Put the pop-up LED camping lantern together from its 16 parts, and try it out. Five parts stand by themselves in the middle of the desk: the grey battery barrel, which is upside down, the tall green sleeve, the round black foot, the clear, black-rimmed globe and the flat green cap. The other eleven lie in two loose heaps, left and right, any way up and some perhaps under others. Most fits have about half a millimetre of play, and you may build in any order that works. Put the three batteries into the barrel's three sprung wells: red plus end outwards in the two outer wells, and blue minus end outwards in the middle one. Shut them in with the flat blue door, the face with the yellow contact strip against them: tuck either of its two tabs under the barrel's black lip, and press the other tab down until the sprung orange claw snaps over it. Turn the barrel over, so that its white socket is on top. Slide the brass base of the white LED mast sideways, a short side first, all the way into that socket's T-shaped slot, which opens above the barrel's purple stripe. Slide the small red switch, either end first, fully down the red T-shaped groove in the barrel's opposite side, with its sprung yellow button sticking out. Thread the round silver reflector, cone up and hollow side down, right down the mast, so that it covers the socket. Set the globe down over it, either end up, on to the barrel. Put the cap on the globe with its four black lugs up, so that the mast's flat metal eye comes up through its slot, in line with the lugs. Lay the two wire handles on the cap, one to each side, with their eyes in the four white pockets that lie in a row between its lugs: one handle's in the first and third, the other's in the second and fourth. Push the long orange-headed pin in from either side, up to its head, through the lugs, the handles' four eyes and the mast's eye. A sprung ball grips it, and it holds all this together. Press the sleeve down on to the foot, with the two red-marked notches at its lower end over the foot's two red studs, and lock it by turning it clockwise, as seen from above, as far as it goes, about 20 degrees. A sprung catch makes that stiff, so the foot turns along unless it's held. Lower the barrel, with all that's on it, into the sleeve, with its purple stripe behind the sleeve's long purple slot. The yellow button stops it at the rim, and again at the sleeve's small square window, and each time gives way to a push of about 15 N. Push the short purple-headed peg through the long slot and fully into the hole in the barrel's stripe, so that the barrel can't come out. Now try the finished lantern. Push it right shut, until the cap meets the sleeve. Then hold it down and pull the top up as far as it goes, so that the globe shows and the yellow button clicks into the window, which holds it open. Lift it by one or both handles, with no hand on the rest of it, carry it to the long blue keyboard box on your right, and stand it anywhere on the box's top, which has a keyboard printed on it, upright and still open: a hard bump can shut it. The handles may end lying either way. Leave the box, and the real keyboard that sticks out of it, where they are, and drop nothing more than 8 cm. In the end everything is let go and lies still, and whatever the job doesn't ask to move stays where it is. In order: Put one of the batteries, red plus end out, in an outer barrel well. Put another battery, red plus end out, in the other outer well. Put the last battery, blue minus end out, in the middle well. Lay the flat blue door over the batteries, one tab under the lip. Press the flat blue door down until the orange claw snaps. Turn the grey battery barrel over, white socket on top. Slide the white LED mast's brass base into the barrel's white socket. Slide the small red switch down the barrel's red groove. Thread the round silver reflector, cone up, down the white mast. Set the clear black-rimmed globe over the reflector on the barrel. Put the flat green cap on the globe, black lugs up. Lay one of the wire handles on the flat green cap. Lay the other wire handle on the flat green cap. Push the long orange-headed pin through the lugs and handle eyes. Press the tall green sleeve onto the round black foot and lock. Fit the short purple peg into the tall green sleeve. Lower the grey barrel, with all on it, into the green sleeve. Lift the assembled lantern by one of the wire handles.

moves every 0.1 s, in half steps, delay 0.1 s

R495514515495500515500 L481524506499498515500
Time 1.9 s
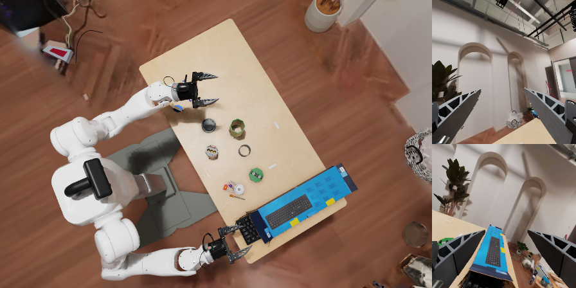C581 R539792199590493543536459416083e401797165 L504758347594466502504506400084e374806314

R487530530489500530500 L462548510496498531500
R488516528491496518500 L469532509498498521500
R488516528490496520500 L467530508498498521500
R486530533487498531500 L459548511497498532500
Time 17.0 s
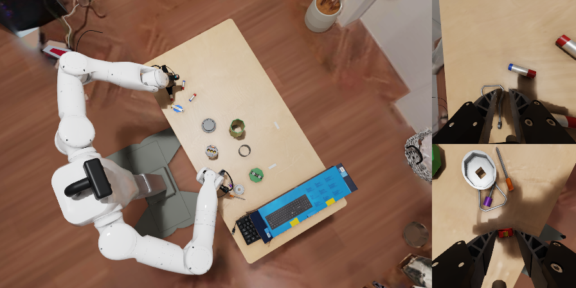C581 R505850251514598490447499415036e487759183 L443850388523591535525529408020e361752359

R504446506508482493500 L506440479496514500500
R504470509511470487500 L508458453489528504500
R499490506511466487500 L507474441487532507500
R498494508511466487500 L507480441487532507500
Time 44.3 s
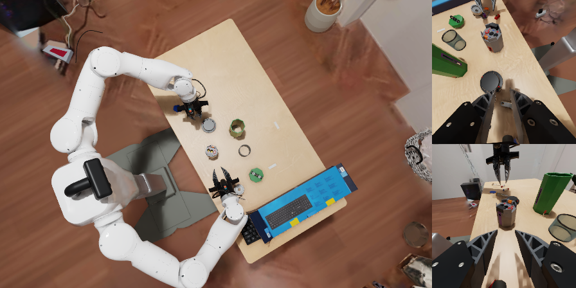C581 R505836270468551580593500537036e482757170 L478832332519589459403512480024e400728357

L478502540521506504500
L479502541521506504500e485494504
L469508558529508505500e482492504
L480502539519506503500
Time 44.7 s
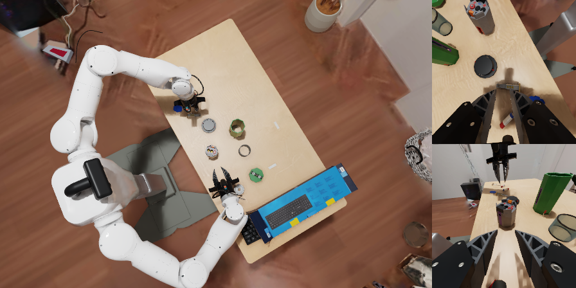C581 R505836270468551580593500537036e482757170 L473833342514596476401511488024e399725357

L479502538521506504500
L469506558529510505500
L478504540521506504500
L479504541521506504500
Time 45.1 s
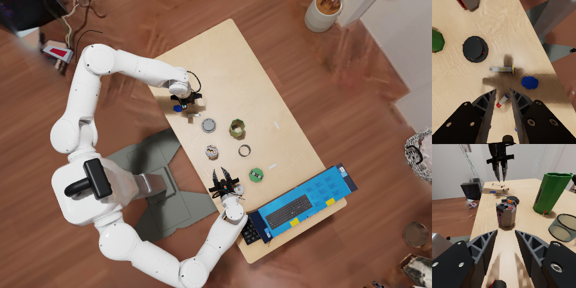C581 R505836270468551580593500537036e482757170 L468834351510599491401510495024e397723357

L470506556529510505500
L479504538521506504500
L479502538521506504500
L472504555529510505500e492498503
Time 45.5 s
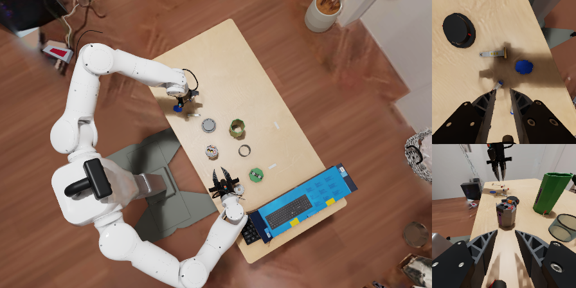C581 R505836270468551580593500537036e482757170 L463835360507600506400507501024e397721357

L479504538521506504500e492502503
L480506530514504503500
L477506538518506504500
L476506539521506504500
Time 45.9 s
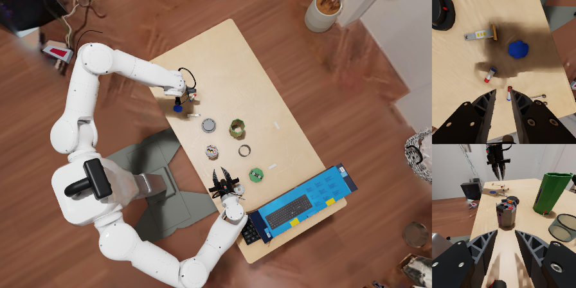C581 R505836270468551580593500537036e482757170 L459836369505598521400504506024e396721357

L487502525514506503500
L492508516508504502500
L496514513506502501500
L494518513
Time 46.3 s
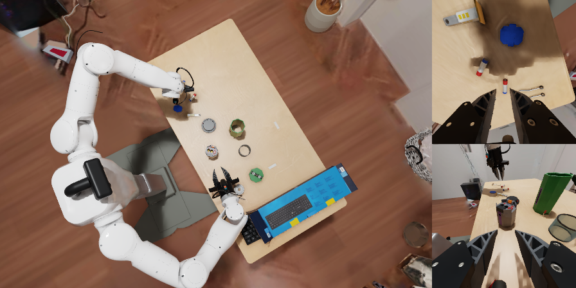C581 R505836270468551580593500537036e482757170 L456837373504596529400501510024e397720357

L495516511504502502500
L496512512
L496512509504502500500
L495514511
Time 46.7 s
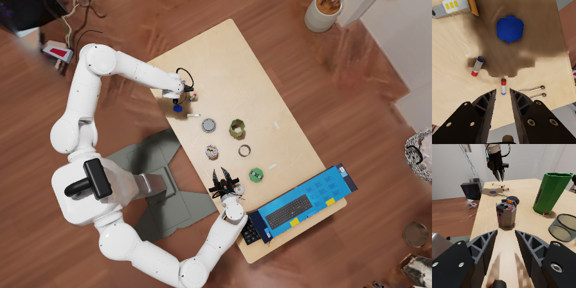C581 R505836270468551580593500537036e482757170 L455840375504595531401500510024e398722357

L496512507
L497506505
hold
hold
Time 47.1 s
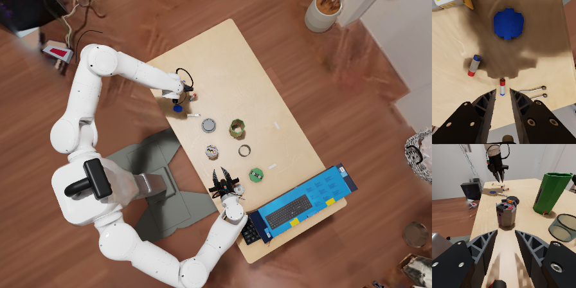C581 R505836270468551580593500537036e482757170 L455842376504595532401500511024e399723357

hold
L499516506502500501506
L500528509502500501506
L499526506
L500520504
L503518504
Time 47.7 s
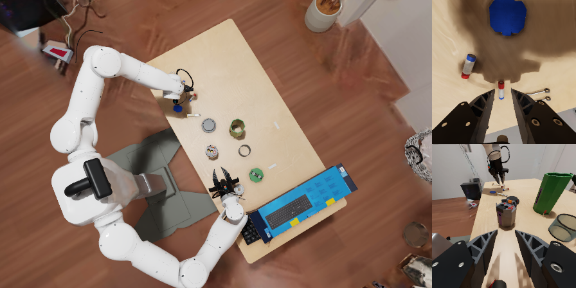C581 R505836270468551580593500537036e482757170 L455846378503594533401500511029e401725357

L503518504
L502512501
L502510501
L502512501
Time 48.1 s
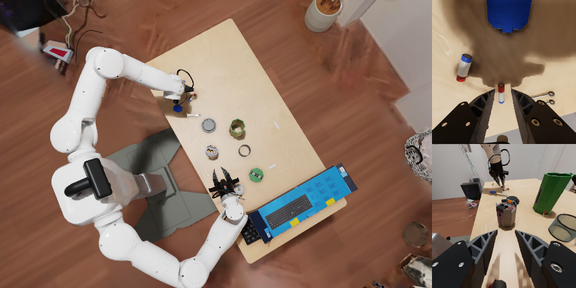C581 R505836270468551580593500537036e482757170 L455849378503594533401499511029e402728356

L502514501
L502512501
L503506499
hold
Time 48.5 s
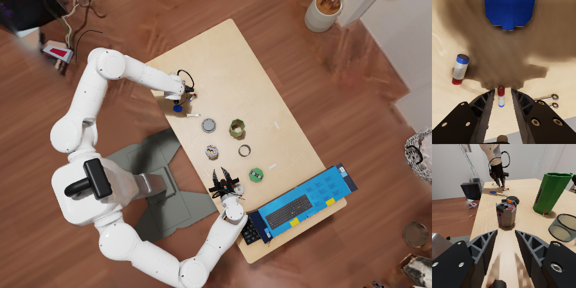C581 R505836270468551580593500537036e482757170 L455851379503594533401499511029e403729356

hold
hold
hold
L500500500501500498471
L500500500501500498471
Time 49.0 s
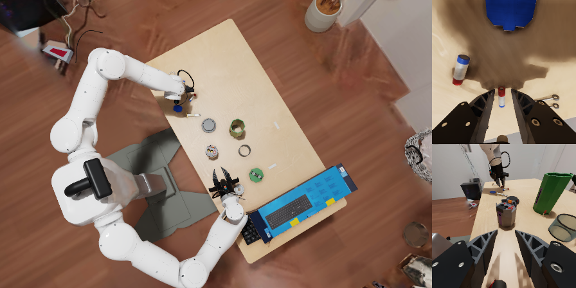C581 R505836270468551580593500537036e482757170 L455851379503594533401500511023e403729356

L498500499500502500483
L497500501500502500488
L497500501500500500488
L499500502500500500488
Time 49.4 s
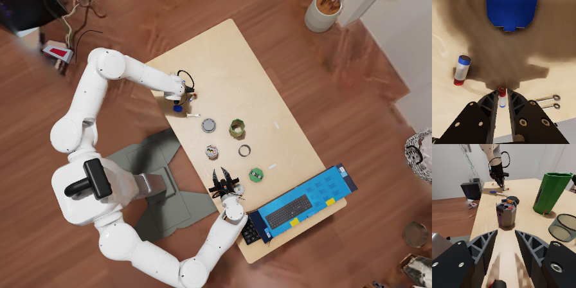C581 R505836270468551580593500537036e482757170 L455852379504594533401500512013e402728356

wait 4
L501470498
L502438496
L519438471486498497490
L530458448472494497490
L526476457478494496490
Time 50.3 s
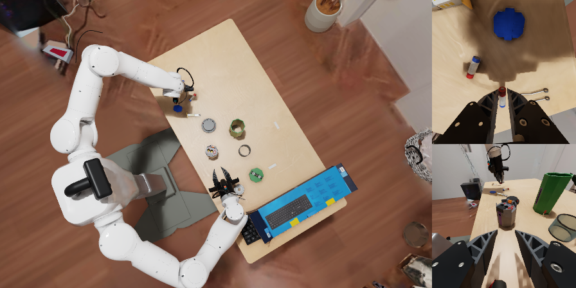C581 R505836270468551580593500537036e482757170 L456843374503597526401500510013e399724357

L530480459478496496490
L530482441470494496490
L529484456479496496490
L524486456477496497490
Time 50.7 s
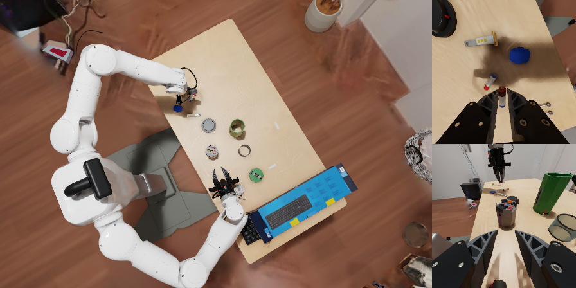C581 R505836270468551580593500537036e482757170 L461839364504600508400504506013e398724357

L527484442470494498490e495518506
L526486457477494497490e496518504
L526488453477494497490
L527484442470494496490
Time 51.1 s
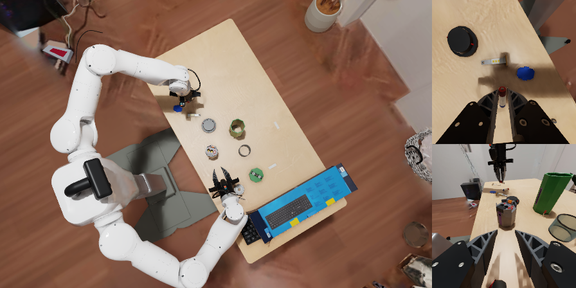C581 R505836270468551580593500537036e482757170 L465837354505599491400506502013e398726358

L525486454477496497490
L523486453477496497490
L528484440470496498490
L523488453479496498490
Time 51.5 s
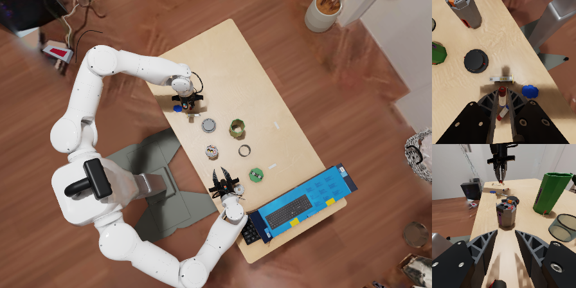C581 R505836270468551580593500537036e482757170 L470834344508596472400507497013e399728358

L523488453479496498490
L529484438470494498490
L523488453477496497490e506526501
L522488455477496497490e504528500
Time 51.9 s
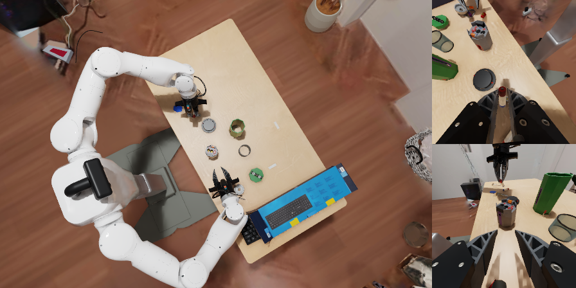C581 R505836270468551580593500537036e482757170 L474831333510589455401507492013e401731357

L528482440470494498490
L523488453477496497490
L522488451477496497490
L528484440470494498490
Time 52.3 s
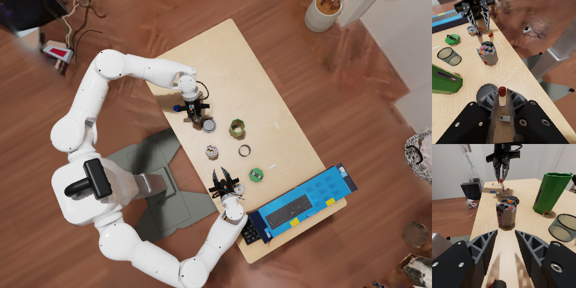C581 R505836270468551580593500537036e482757170 L478828325513581442401507488013e402735357

L522488451476498499490
L520490452476498499490
L528482440470494498490
L521488450479496498490
